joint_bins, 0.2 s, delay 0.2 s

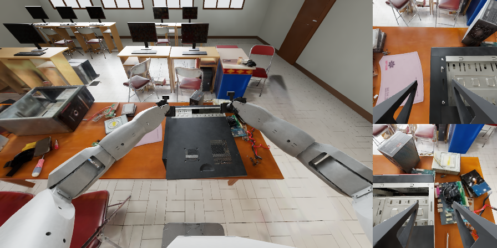R joints -50 -38 57 79 -89 -39 -41, 791 -218 212, 66 1 -75, 2 -100 0, 73. L joints 46 36 -55 -81 91 39 -50, 768 197 196, 63 4 -77, 4 -100 -2, 73. Torso joints -227. Base. Head 0 50. Camera 158 62 784, 65 0 -76, 1 -100 0

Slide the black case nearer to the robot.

124 128 136 124 125 132 132 209 134 128 116 131 133 121 133 210 128 128 128 128 128 128
